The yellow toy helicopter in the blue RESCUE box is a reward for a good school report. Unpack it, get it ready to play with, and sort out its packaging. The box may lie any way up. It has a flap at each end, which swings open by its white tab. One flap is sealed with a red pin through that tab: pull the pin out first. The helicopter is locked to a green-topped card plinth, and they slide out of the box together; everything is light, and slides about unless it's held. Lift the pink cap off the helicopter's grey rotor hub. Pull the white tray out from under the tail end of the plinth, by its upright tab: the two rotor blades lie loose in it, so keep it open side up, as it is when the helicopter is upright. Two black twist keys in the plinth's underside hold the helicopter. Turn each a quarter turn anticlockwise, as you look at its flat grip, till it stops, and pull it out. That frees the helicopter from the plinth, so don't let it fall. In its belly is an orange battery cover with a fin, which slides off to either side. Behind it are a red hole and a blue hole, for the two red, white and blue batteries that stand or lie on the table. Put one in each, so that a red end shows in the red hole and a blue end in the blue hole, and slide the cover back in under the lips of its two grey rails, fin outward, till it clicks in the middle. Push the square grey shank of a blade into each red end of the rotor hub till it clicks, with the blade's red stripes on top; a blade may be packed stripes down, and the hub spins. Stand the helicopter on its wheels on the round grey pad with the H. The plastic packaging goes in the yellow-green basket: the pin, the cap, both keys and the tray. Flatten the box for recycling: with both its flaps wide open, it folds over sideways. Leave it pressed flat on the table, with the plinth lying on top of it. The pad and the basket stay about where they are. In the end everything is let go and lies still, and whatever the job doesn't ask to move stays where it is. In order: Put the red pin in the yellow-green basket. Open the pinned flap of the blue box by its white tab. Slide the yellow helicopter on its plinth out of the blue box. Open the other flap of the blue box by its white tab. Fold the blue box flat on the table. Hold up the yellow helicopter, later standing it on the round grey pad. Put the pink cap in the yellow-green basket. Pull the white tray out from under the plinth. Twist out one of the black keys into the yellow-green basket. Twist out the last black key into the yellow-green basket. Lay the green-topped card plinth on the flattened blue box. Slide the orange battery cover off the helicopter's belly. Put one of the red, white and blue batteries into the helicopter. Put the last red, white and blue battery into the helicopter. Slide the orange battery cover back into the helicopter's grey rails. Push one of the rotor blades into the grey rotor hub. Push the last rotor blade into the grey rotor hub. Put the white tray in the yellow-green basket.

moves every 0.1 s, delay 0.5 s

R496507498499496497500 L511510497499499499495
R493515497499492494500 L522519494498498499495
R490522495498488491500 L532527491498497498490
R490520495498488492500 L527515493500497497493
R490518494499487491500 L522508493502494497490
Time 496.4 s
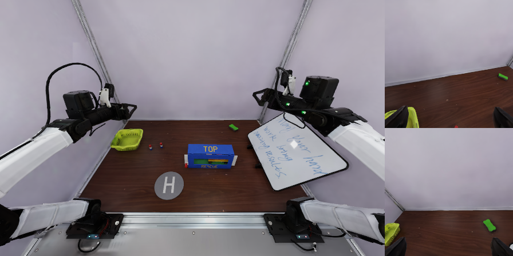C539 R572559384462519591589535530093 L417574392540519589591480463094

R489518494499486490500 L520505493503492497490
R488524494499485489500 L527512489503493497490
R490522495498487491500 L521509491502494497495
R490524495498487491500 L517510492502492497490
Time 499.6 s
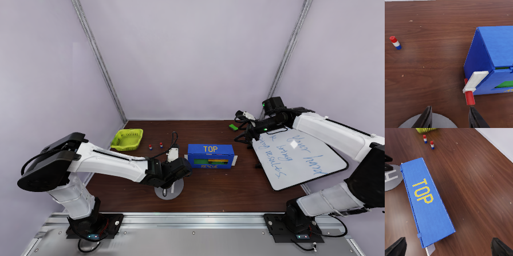C539 R552605374433568530542502591093 L476637354512556582599493491041

R494514493499487492500 L496496498503496502500
R492515494499486491500 L497491500504497501500
R494512494499489493500 L499491501504497501500
R496509494499491494500 L499491501505498501500
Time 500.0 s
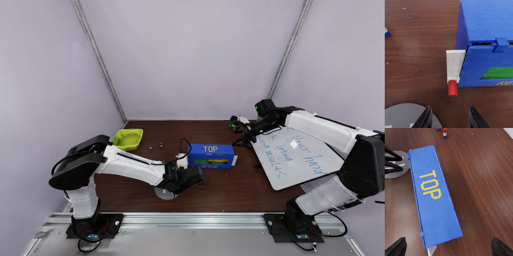C539 R549610373434573521532501595093 L483643352507558581600494496041

R497507494499492495500 L500491501505498501500
R496506495499492495500 L500493500504499501500
R496507496498492495500 L500496499
R497507496498493495500
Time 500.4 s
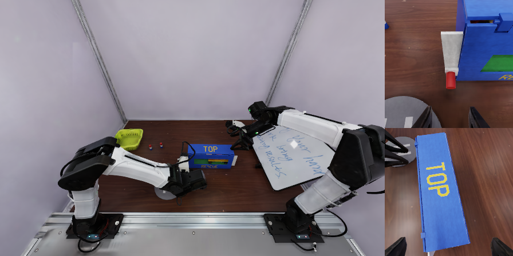C539 R547615372438577512520501598093 L484646350504560580600496498041

R497506496499493495500
R497505495499494496500
R498502496499495497500
R499500497499497498500
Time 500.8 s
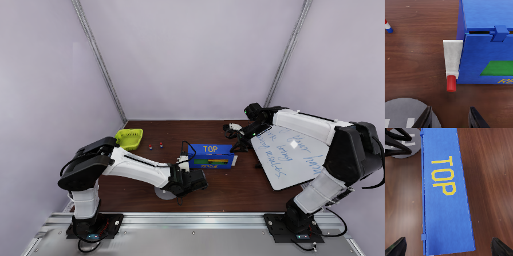C539 R545619370441581506512501599093 L484644350503557582600496500041

R500498498
R500497498
R500497498
R500497498
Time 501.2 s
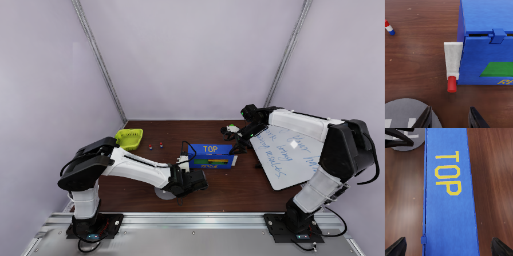C539 R544622370444583503507501600093 L484644350502557582600497500041

R499497498
R500499498
R500500498
hold
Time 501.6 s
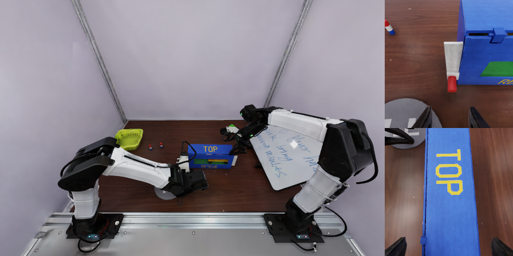C539 R544622370445584502506501600093 L484644350502557582600497500041

hold
hold
hold
R495503502 L501507509
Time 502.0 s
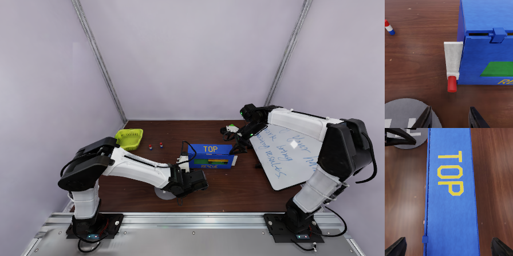C539 R544622369446584501504501600093 L484644350502557582600497500041

R491507503500499501500 L502513517
R487511504 L502516522
R484513506 L500517524
R484514506 L499516522
R484515506 L499516519
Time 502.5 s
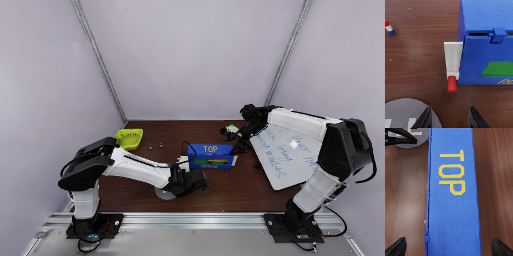C539 R544622369446584500504502600093 L484644350502557582600497500041

R487517505 L498514512
R489520503 L498511507
R492520501499503500500 L498508503
R494518501499503499500 L497506502
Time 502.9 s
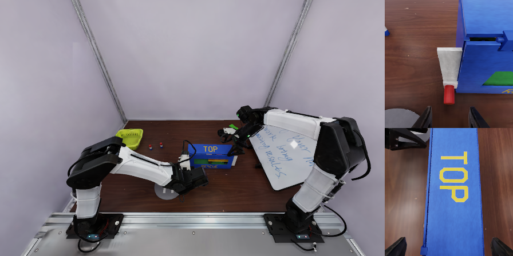C539 R541624369446584498501503600093 L485647354502556583600496501041

R495516501499503499500 L496507502
R496515501499503499500 L496507502
R496516500499503500500 L496506501
R497516499498503500500 L497504501
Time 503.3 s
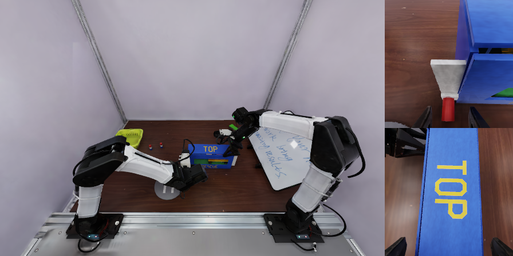C539 R536627370445583499500501600093 L485649359502556583600496501041

R498513500498503500500 L499502501
R499510500498503499500
R500508500499503499500
R501507499499503499500
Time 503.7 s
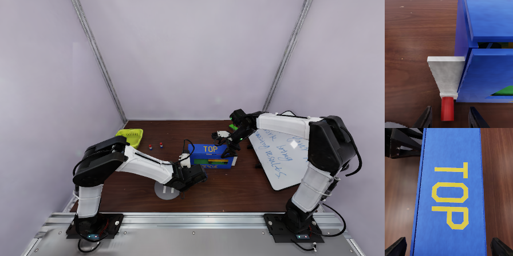C539 R534630371445584499500500600093 L485650359503556583600496499041

R501507499499503500495
R501506499499503500495
R501505499499503500490
R501502500499502500490
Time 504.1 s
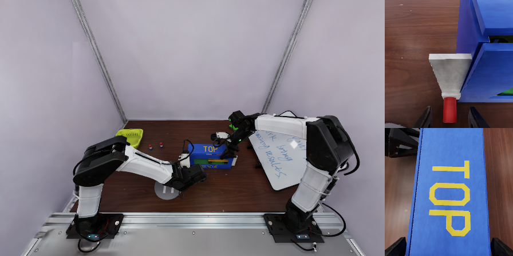C539 R533632371445584499500501600093 L485651359503557582600497499041

R500500500500501500490
R500499500500500500490
R500499500500500500490
R500499499500500500490
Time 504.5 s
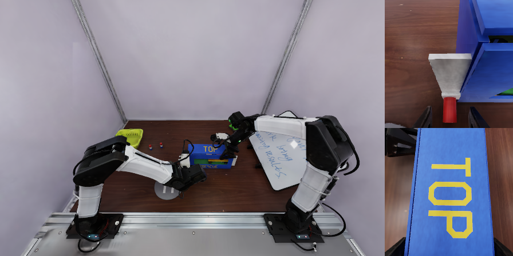C539 R533633371445584499501501600089 L485651359503557582600497499041

R500499499500499500495
R500499499500499500495
R500499499500499500495
R500499499500499500505
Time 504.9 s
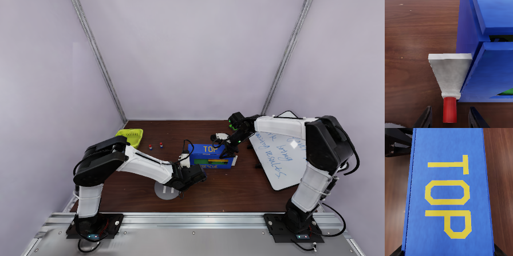C539 R533634371445584500503502600075 L485651359503557582600497499041

R500500499
hold
hold
hold
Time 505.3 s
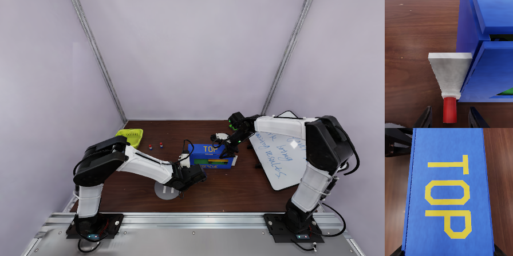C539 R533634371445584500503502600075 L485651359503557582600497499041

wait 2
L500499500500499500460
L500499500500499500460
L500499500500500500476
L500499500500500499489
L500499500501500499489
L500499500501500499489
L500499496
L500499492
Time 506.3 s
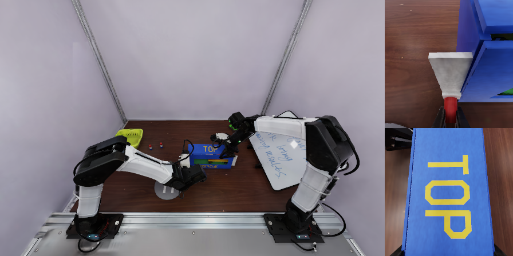C539 R533634371445584500503502600075 L485651359502557582600497499012

L499499487
L498499483
L498499479
L498499477
L498499479
L497499483
L498499485
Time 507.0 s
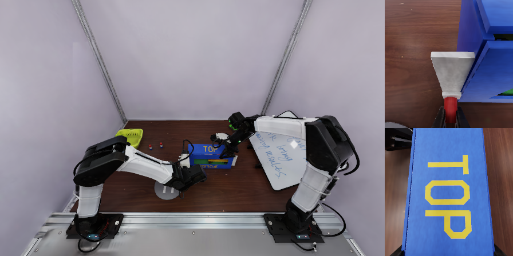C539 R533634371445584500503502600075 L485651359502557582600496500012

L498499485
L497499484
L497498483
L497498484
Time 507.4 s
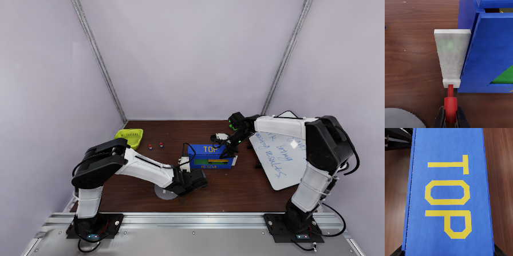C539 R533634371445584499501502600075 L485651354502556583600496501012

L497498487
L496498491
L496497494
L496497495
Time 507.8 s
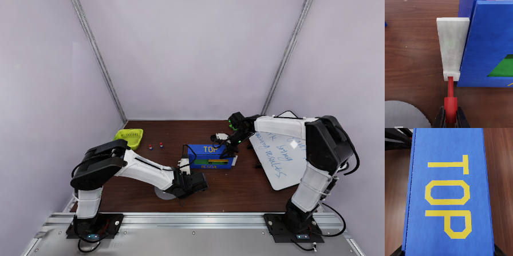C539 R533634371445584499501502600075 L485651352502556583600495501012

L496497495
L496497495
L497497496
L497496497
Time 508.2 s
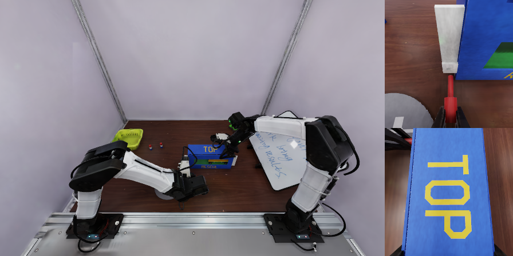C539 R533634371445584499501502600075 L485652350502557582600495500012

L497496498
L498496500
L499497501
hold
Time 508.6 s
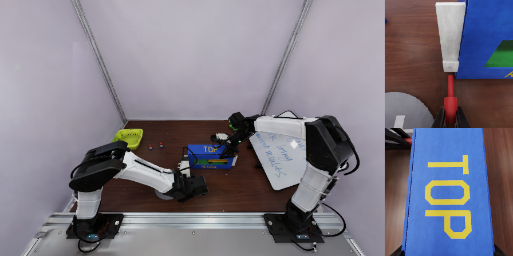C539 R533634371445584499501502600075 L485652349502557582600496500012

hold
hold
L488497508498498499490
L475495515496497498490
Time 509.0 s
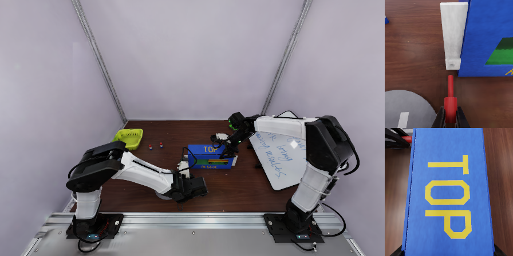C539 R533634371446584499502502600075 L484651348502557582600497500012

L463493522495496497490
L472494521494497496490
L476496520493499496490
L479499518492500496490
L472501518491501496490
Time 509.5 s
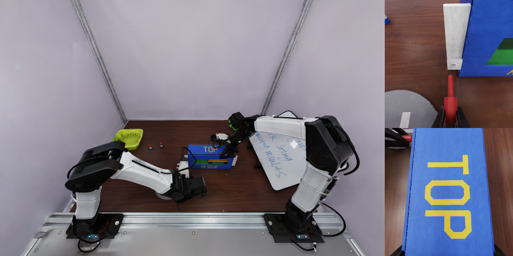C539 R533634371446584499502502600075 L482651348502557582600497500012

L478500516492501496490
L479499518492501496490
L481499518492502496490
L474499521491502496490
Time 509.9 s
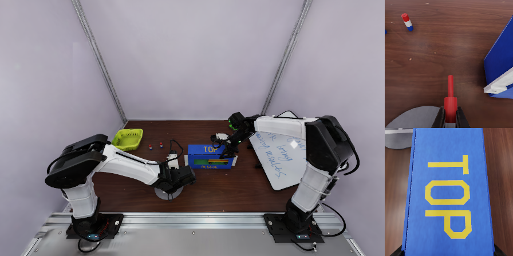C539 R533634371446584499502502600075 L470647355497559581600495507012

L479500517493502496490
L481497518493503496490
L482498518493504496490
L476497521492504496490
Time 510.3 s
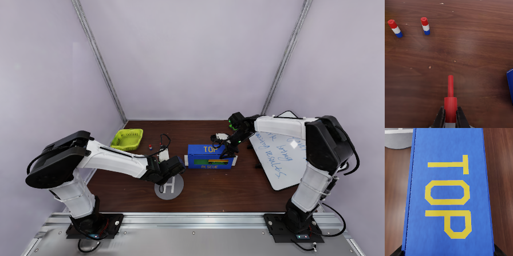C539 R533634371446584499502502600075 L460645360495563578599492512012

L481498519493503496490
L483496519494505496490
L484497519493506496490
L477496523493505496490
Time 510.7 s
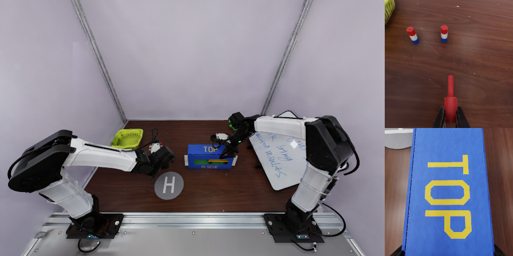C539 R533634371446584499502502600075 L450643365494566575598491516012

L482496519494505496490
L484495519494506497490
L485494520494508497490
L479490526494507496490
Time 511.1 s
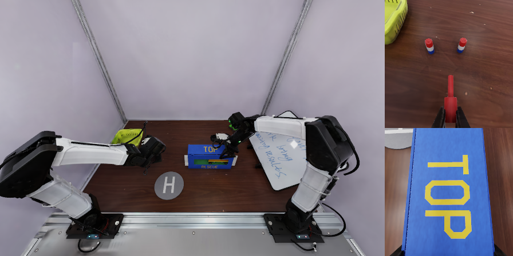C539 R533634371446584499502502600075 L440641371493569572597489520012

L485488525496506496490
L488484527497508495490
L489485527497509495490
L482485532497509495490
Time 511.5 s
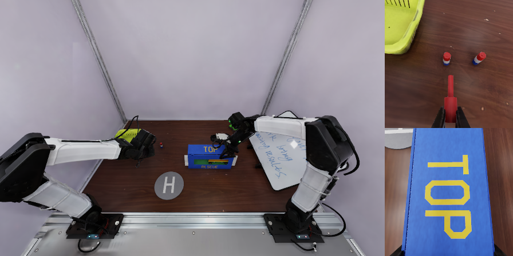C539 R533634371446584499502502600075 L431639377492572569596488524012

L485489528497508495490
L488495529497510496490
L487500529496512496490
L482499535496512495490
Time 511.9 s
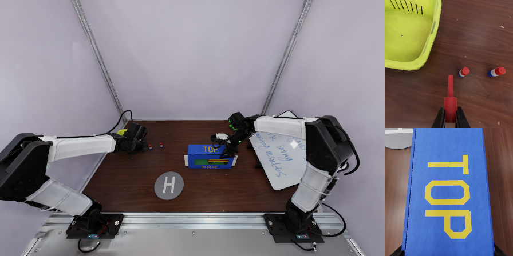C539 R533634371446584499502502600075 L420637383492576564596489525012

L485497531497510495490
L487501532498512495490
L488507532498514494490
L483512536497515493490
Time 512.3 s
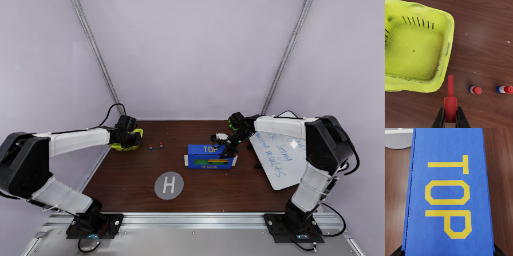C539 R533634371446584499502502600075 L412633389493577564596487526012

L486510531499512494490
L489513530500513493490
L493516529500514493490
L492518533501515492490
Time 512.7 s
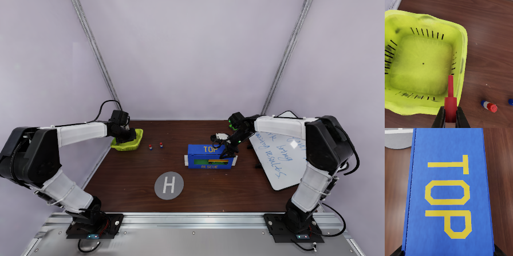C539 R533634371446584499502502600075 L403633397495579561596487525012

L493513529502512493490
L500512524504510494490
L507509523506510494490
L510510525507509495490
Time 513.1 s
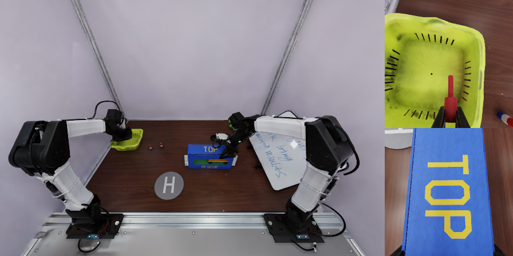C539 R533634371446584499502502600075 L395638404501583556597485520012

L509509523506508495490
L508508522506507495490
L508506521506506495490
L508506521506506495490
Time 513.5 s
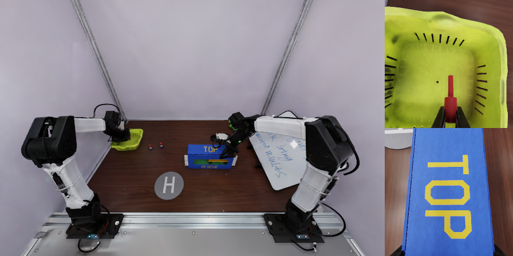C539 R533634371446584499502502600075 L390645407505585552597483517012

L508507520506506496490
L508507519506506496490
L508507519506506496490
L508506517506506496490
